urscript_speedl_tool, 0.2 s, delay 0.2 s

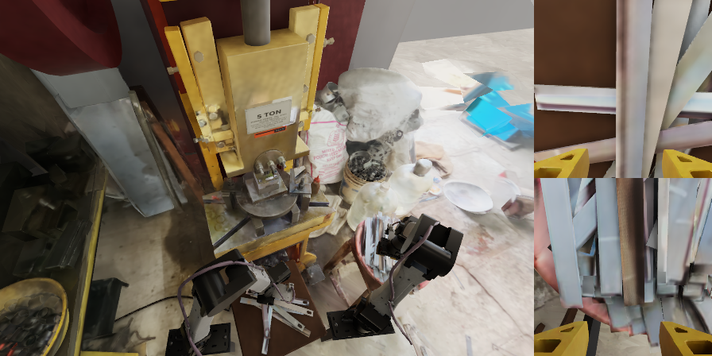R 502 952 346, 4 100 5, 94 -2 -35, 38. L -17 991 206, 7 100 5, -15 6 -99, 39. Camera 1603, -2 77 64, 100 3 0

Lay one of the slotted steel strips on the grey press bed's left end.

speedl(in_tool([0.000, 0.000, 0.000, 0.00, 0.00, 0.00]), a=5) # right
rq_move(152) # right
speedl(in_tool([0.000, 0.000, 0.023, -0.05, -0.03, 0.00]), a=5) # left
rq_move(152) # left
